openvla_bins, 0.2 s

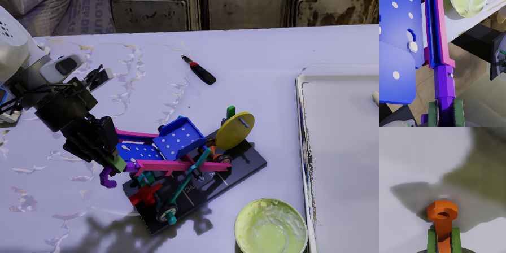R 591 137 884, -35 76 54, 49 65 -59, 13. L -134 70 697, 61 73 30, 69 -31 -65, 15. Camera 846, -9 -62 -78

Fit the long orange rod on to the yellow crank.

128 128 128 128 128 128 1 128 128 128 143 130 144 0
